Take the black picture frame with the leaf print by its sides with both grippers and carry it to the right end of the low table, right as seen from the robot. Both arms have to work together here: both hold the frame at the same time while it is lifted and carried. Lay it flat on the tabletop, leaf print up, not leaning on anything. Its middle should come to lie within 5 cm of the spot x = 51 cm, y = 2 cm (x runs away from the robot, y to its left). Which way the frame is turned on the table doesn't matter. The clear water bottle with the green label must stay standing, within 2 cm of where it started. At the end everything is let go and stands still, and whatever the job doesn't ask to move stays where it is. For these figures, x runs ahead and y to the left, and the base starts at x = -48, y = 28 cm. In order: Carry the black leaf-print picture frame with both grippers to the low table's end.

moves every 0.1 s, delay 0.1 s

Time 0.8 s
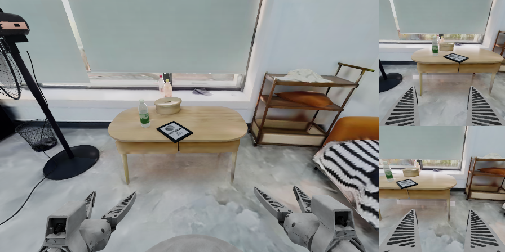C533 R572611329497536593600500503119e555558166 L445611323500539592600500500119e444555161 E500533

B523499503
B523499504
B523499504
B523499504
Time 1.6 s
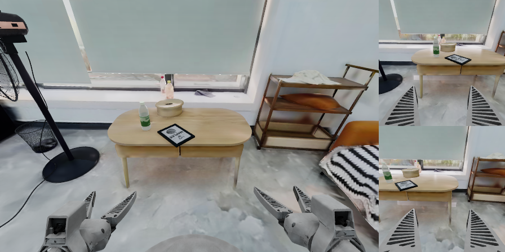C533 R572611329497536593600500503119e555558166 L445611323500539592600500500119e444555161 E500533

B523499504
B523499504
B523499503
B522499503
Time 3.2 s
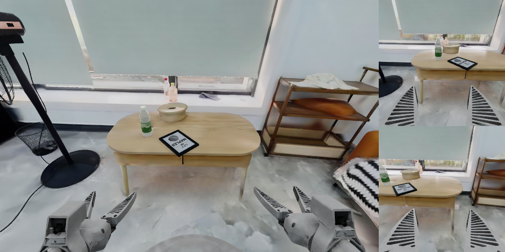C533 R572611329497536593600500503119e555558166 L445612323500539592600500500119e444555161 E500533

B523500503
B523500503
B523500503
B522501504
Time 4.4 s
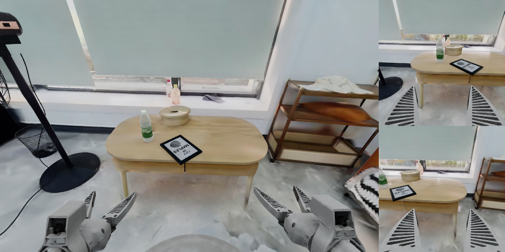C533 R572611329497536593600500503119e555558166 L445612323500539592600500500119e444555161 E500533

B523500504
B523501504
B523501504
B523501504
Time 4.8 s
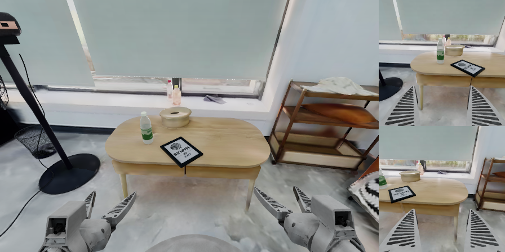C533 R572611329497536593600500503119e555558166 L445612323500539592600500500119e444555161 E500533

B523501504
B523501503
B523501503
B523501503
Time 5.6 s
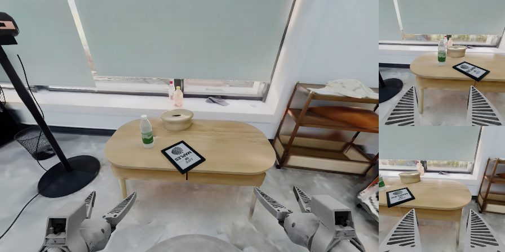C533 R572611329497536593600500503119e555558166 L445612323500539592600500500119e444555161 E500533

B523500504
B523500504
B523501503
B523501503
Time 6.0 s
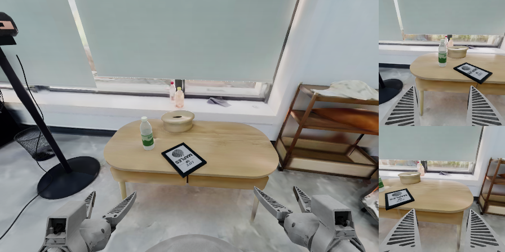C533 R572611329497536593600500503119e555558166 L445612323500539592600500500119e444555161 E500533

B523501504
B523501504
B523501504
B523501504
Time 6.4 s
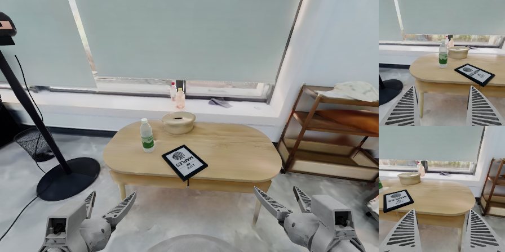C533 R572611329497536593600500503119e555558166 L445612323500539592600500500119e444555161 E500533

B523501503
B523500503
B523500503
B523500504
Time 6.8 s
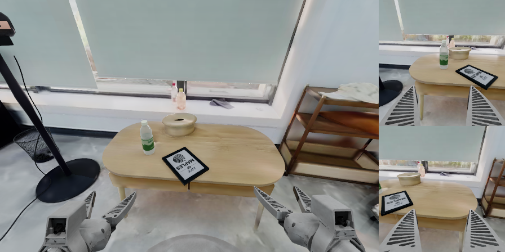C533 R572611329497536593600500503119e555558166 L445612323500539592600500500119e444555161 E500533

B523501504
B523501504
B523501504
B523501504
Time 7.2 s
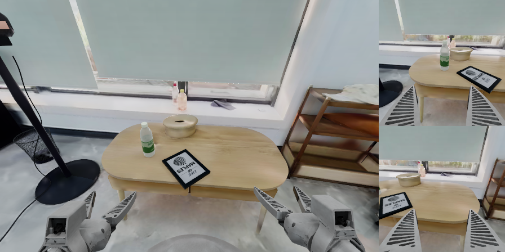C533 R572611329497536593600500503119e555558166 L445612323500539592600500500119e444555161 E500533

B523501503
B523501503
B523501504
B523500504
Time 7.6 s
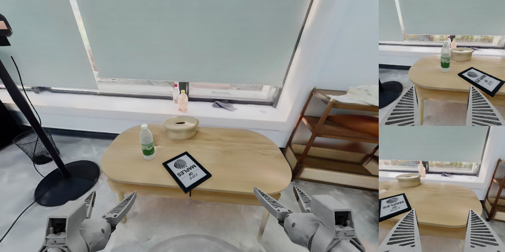C533 R572611329497536593600500503119e555558166 L445612323500539592600500500119e444555161 E500533

B523500504
B522500503
B523501503
B518501502
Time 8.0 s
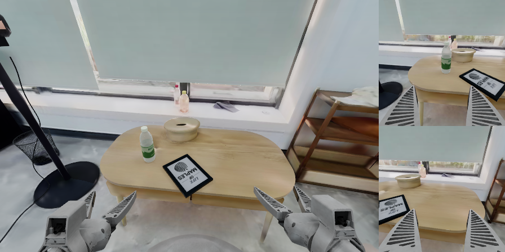C533 R572611329497536593600500503119e555558165 L445612323500539592600500500119e444555161 E500533

B513501502
B508501501
hold
hold
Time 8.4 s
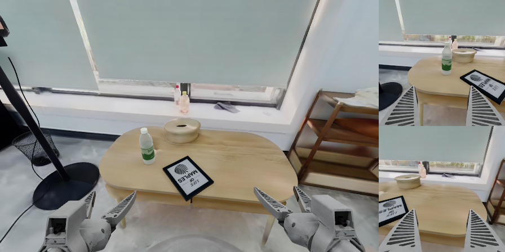C533 R572611329497536593600500503119e555558166 L445612323500539592600500500119e444555161 E500533

hold
hold
R498500502500499499460 L501500501500500501460
R496500505500498498460 L502500502499501502460
R492500511501494496460 L506500504499502504460
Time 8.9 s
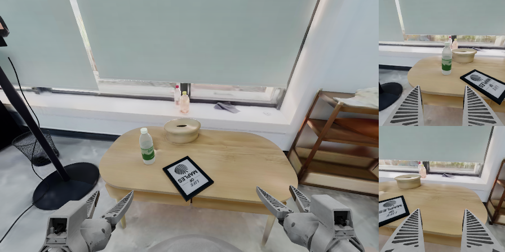C533 R571611329497537593600499504087e556559166 L446612324500539592600501499086e443556161 E500533

R488499516502492494460 L508500506499503505460
R483502522503489491460 L511501508497504507460
R479503526503486489460 L513501510497504509460
R477504528503484488474 L515501512497505510475
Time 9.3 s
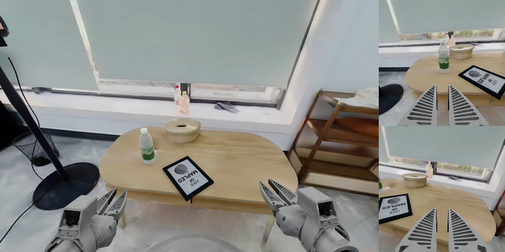C533 R566612336489535593598490516016e563568170 L449613326501543590599509495016e439560164 E500533

R476503529503484487495 L515503512497505510495
R476504529504484487500 L515503513497505511500
R477505529504484487500 L515503513497505511500
R478506527504484487500 L514503513497506511500
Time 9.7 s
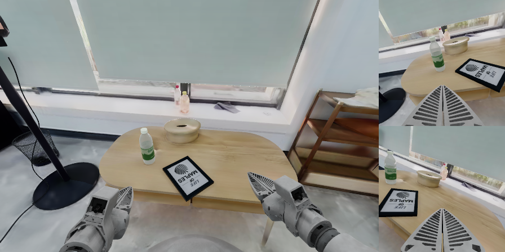C533 R555614346474534590589473536000e577581181 L455616330500548588597522487000e431572174 E500533

R478506526504484487500 L513503513497506511500
R478506526503483487500 L512503514497505511500
R476505525504483487500 L511503515498505511500
R478506525504484487500 L510503515498505511500
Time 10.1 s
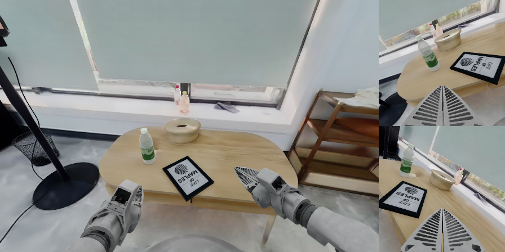C533 R546618356460536584573457553000e591589197 L461619333500554584591535478000e423586191 E500533

R479507523504484487500 L510506514497505511500e493528559
R481507523505483487500 L508507515497505512500e503526555
R481508522504483487500 L510507515498505511500
R482509522504484487500 L510508515497504511500
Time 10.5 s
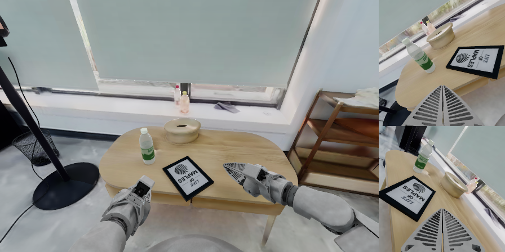C533 R538622364448540575551443565000e602593214 L465623338497558582583547469000e422596211 E500533

R484507523505484487500 L513511513496504510500e534519522
R486508522505484487500 L515513512496505510500e528515525
R488508522505484487500 L517513513496506511500
R489508522505484487500 L514511514496506511500
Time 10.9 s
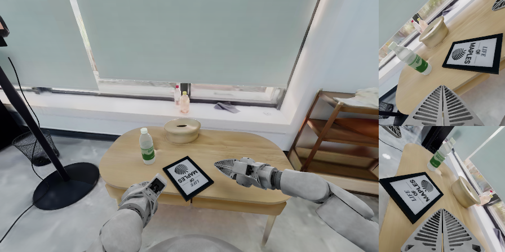C533 R530628371440547565525434571000e609592232 L469628342494562579573556462000e432603221 E500533

R490508523505484487500 L512511514497505510500e528507505
R491507523505484487500 L513511513497506510500e534506492
R493506523505484487500 L515516508495506510500
R495506522505485488500 L513516508496505510500
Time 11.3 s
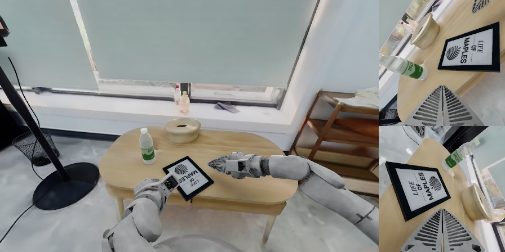C533 R524634377435555552496429570000e610591250 L472632347490565576561564453000e441606225 E500533

R496505522504486489500 L512512510497505509500e526502498
R495504519504488491500 L510510509497505508500e527501493
R495502518504489492500 L511512505496504507500
R496504513503491493500 L509511504497503506500
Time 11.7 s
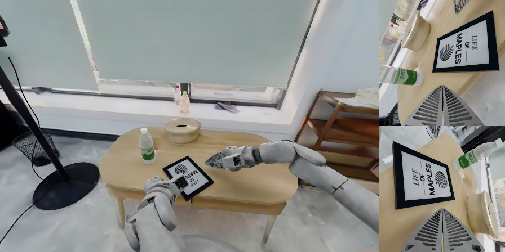C533 R522639384435563543473428564000e607589266 L475637350486567573550568447000e449607226 E500533

R497503512503492494500 L508508506498503505500
R498504508502493495500 L506506505499503505500e514499496
R498502507501494496500 L505504504499503504500e517498492
R498501505501496498500 L504505501499502502500
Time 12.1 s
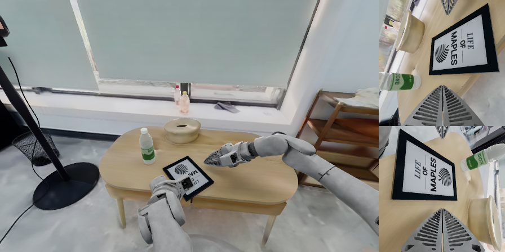C533 R521641387436567538461429559000e604587274 L477640352484568572544570444000e453607227 E500533

R499500504 L503503500
R499501501 L502502500
L502502500e506499497
R499501499 L501501500e506499497
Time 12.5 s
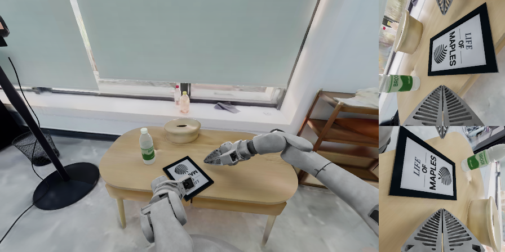C533 R521641389435567537459429558000e603587277 L478641353484568572543570443000e455606226 E500533

L502502499
R499501499 L501501499
hold
hold
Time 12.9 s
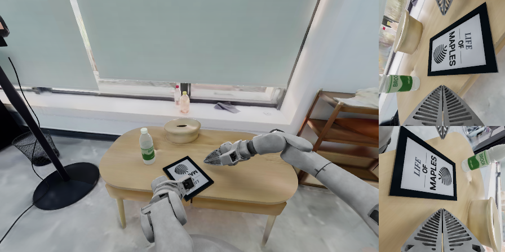C533 R521641389435567537459429557000e603587277 L478641353484568572542570443000e456606225 E500533

hold
hold
R500505499 L501505500
R500510498 L502509500
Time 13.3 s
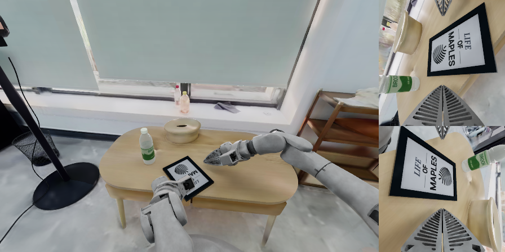C533 R521641389435567537459429557000e603587277 L478641353484568572542571443000e456606225 E500533

R499513496 L504513500
R497514494 L504513500
R495512494 L505511502
R495511493 L505508503
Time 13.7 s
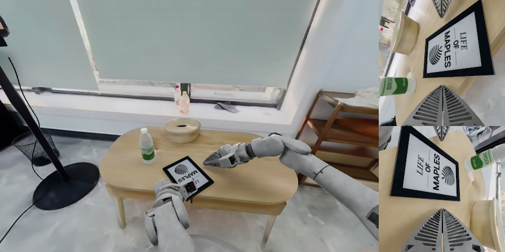C533 R520645388435567537459429557000e602588276 L480646353484568572541571443000e456606225 E500533

R495508494 L506505504
R494507494 L506503504
R494504494 L505501504
R494503494 L505500504
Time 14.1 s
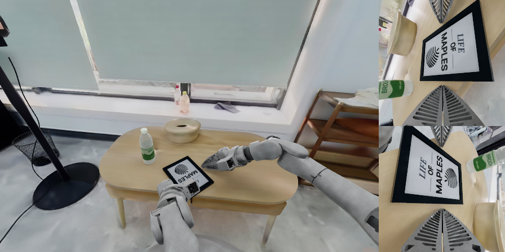C533 R518647386435567537459429557000e601589275 L482648354484568572541571442000e458606226 E500533

R495502495 L505500504
R496502495 L504499504
R497502495 L503499504
R496502494 L504498504e500501512
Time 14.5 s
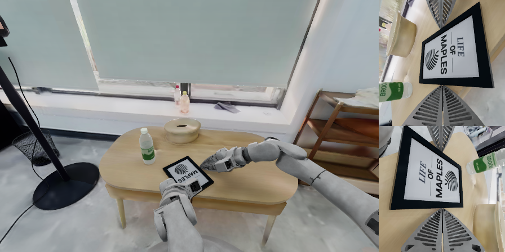C533 R516647386435567537459429557000e601589274 L483648356484568572542570442000e459606228 E500533

R495500494 L505496504e500501512
R494498493 L506494504
R493491492 L506487503
R493484491 L507482503
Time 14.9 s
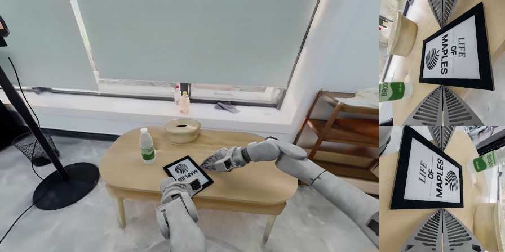C533 R517646386437567538459429557000e602589273 L483647356483568571542570443000e459607230 E500533

R493475492 L508472504
R493470493 L508466503
R493480493 L508476503
R492490494 L508489503e508499501
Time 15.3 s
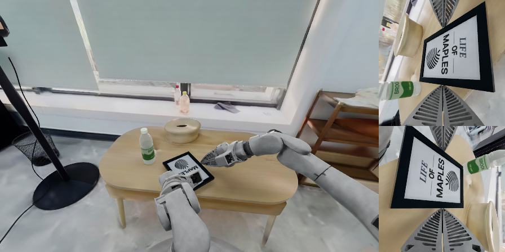C533 R517638385437568538458429557000e603588274 L483638356482568571542570443000e462606231 E500533

R492495493 L508496502e506499500
R491495493 L507497502
R490495493 L507497502
R490495493 L506498502
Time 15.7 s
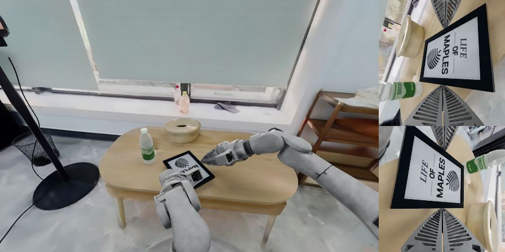C533 R517638385438568538458430557000e603588274 L483637357483568571543570443000e463606231 E500533

R490495493 L506498502
R490495493 L506498502
R493495493 L509498502
R496495492499499502500 L511498502500503500500
R503496492499500502500 L518498503500504500500
R509498491499501502500 L523498504500505500500
R517499491499503502500 L530498505500506500500
R522499490499504502500 L534498506500507500500e512498506
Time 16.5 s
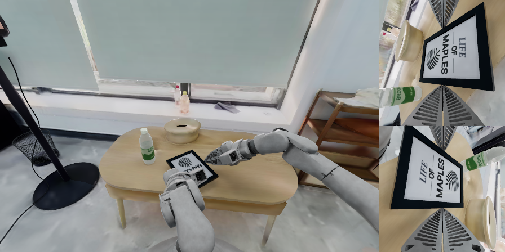C533 R523637386439568540460429558000e606587271 L488637357485568572540571442000e465606232 E500533

R530501489499505502500 L540498508500508499500
R535502489498506501500 L545498509500509499500
R539504488498506501500 L549498509500509499500
R541503488498507502500 L551497510500510499500
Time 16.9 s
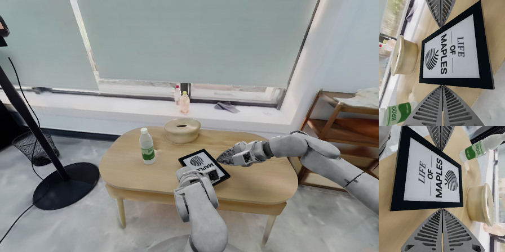C533 R539636386443567546466429561000e613585264 L502637360491568573535570438000e469605236 E500533

R541504487498507501500 L552497510500510499500
R540505487498506501500 L551496510501510500500
R540505488498506501500 L552496510501510499500e506496527
R541505487498506502500 L552496509500510499500e505495530
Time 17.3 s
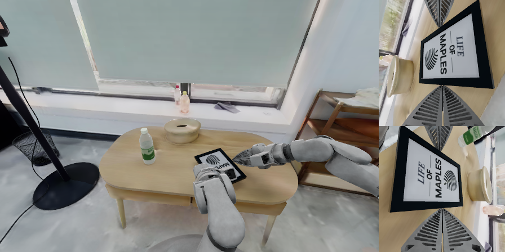C533 R559635386449567553473429565000e620580256 L520637364500568573527570434000e473604242 E500533

R537505486498506502500 L549496510500509500500
R537506486498506502500 L550497509500509499500
R535505488498506502500 L549496509501509499500
R533506488498505501500 L548495508501509499500e505491532
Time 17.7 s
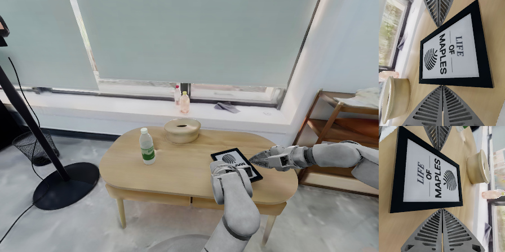C533 R579635385455567559482429567000e624576249 L537638368508569572520570431000e476601252 E500533

R529507489499505501500 L545496508501509499500e502490535
R522507489499504502500 L537498510501507500500
R518509488499503503500 L534501508501506500500
R517509491499503503500 L535502505500507499500e505489523
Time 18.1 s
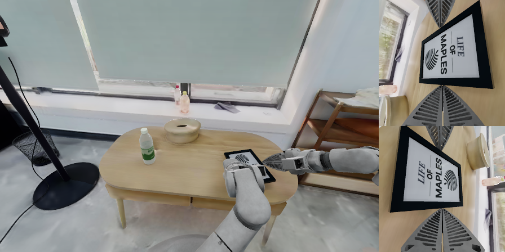C533 R595637384461568563487429569000e626574244 L552639371515568571513570430000e478598262 E500533

R513511493499502502500 L531504503500506499500e500490525
R506510494500501502500 L524505505501505500500
R500512494 L518508504501504500500
R498514494 L517509501501504500500
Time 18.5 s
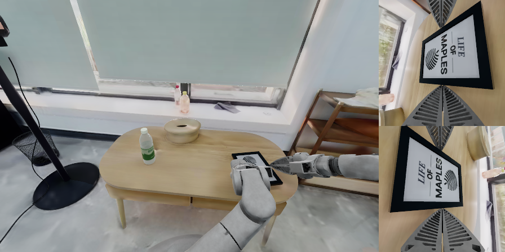C533 R604642383465568565492429570000e626574243 L560643373519568570509570429000e479595269 E500533

R495511496 L514508500e498495513
R492507498500499502500 L512507499e496494516
R487503498501498502500 L506502502
R487501498500498502500 L506500500
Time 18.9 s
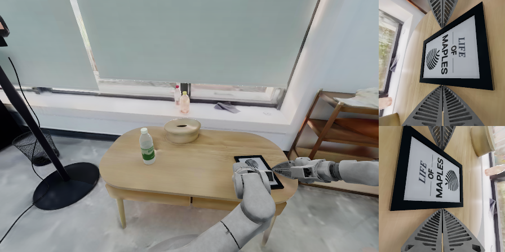C533 R607647382465568565493429570000e625576243 L563647373520568570508570429000e479593272 E500533

R488500497500498502500 L507499498
R488500497500498502500 L507498497e498498506
R488500497500498502500 L508498497e498498506
R488500497500498502500 L507496499
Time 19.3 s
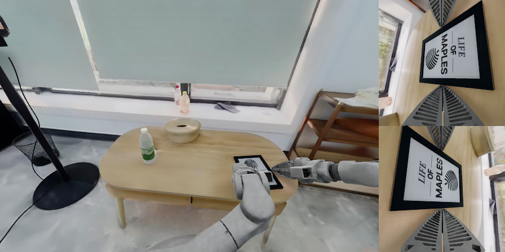C533 R606647382465568565493429570000e625576243 L563648374520568570508570429000e478593273 E500533

R488500496500497502500 L508496499
R489500496500497502500 L508496498
R489499496 L508496498
R489500496 L508496498
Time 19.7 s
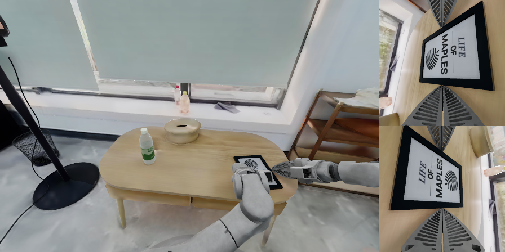C533 R606647383465567565493429570000e625576243 L562648374520568570508570429000e478593274 E500533

R488500496 L508496498
R496500497 L500496497
R504500498 L492496497
R511495499 L486494497
R517489502 L482492498e480504507
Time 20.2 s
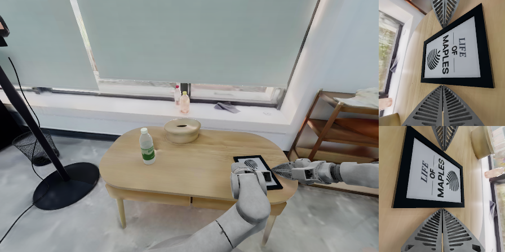C533 R607648382462567564492429570000e625576244 L561646373522568570507571429000e475594274 E500533

R517477499500501500536 L483480494500500500536e482501510
R517465496500501500536 L481469494500499500536
R513463485499500500540 L485457491500499499540
R510461480498499500540 L488452487500499499540
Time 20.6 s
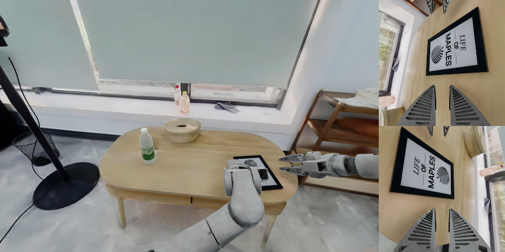C533 R614635382463566565493428569037e627572244 L555638369522569569506570429037e469595275 E500533

R504468476497499500540e503494484 L493453486501499499540
R502471477498499500540e500500485 L496458486501500499540e531518438
R500486486499500501540 L504482483498502499540
R498501493499500501533 L509502483496502499532
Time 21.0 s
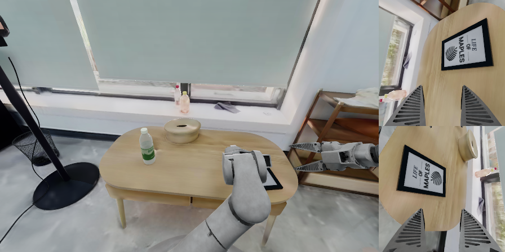C533 R618620376463567565492428569095e629568239 L551620366521567571507572431096e473597268 E500533

R498503497499500501517 L502502496499500499516
R498501498499500500506 L500501499500500500505
R498500499
R499500499
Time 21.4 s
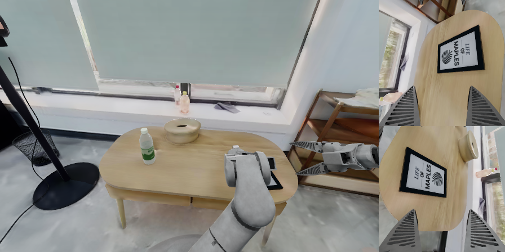C533 R617621374463567564492429570119e629568238 L552620363522568570507570429119e476598262 E500533

hold
hold
hold
hold
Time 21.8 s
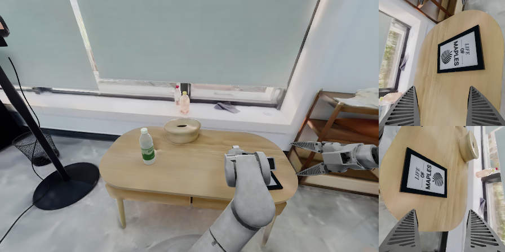C533 R617621374463567564492429570119e629568238 L552620363522568570507570429119e476599262 E500533

hold
hold
hold
hold
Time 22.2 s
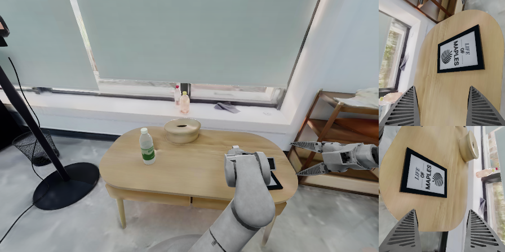C533 R617621374463568564492429570119e629568238 L552620363522568570507570429119e476599262 E500533

hold
hold
hold
hold
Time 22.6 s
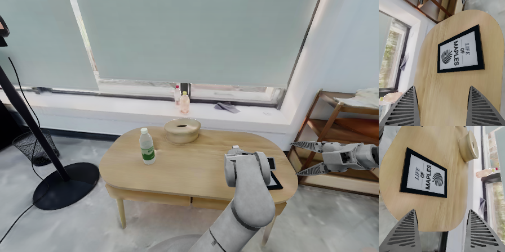C533 R617621374463568564492429570119e629568238 L552620363522568570507570429119e476599262 E500533

hold
hold
hold
hold
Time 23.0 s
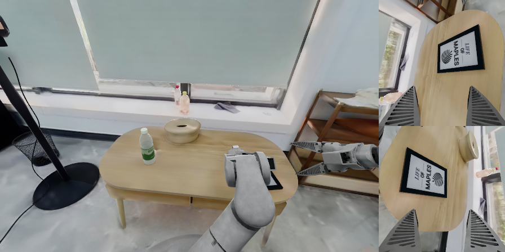C533 R617621374463568564492429570119e629568238 L552620363522568570507570429119e476599262 E500533

done
